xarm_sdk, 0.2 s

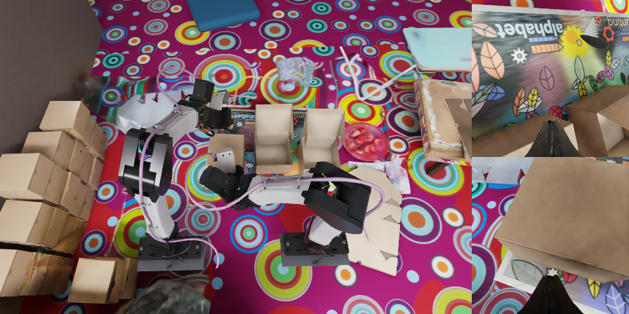R 239 52 95, 73 18 -66, 22 -98 -3, 0. L 414 29 123, 34 -54 -77, -27 -84 47, 0. Camera -138 8 919, 46 0 -89, -3 -100 -2
right.set_servo_cartesian([238.8, 52.0, 95.2, -177.6, -48.3, 10.8])
right.set_gripper_position(0)
left.set_servo_cartesian([413.8, 28.7, 123.4, 148.5, -25.4, -3.1])
left.set_gripper_position(0)

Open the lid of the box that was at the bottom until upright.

right.set_servo_cartesian([234.4, 53.5, 84.7, -180.1, -48.0, 11.3])
left.set_servo_cartesian([408.7, 33.2, 107.2, 147.5, -20.4, -4.2])
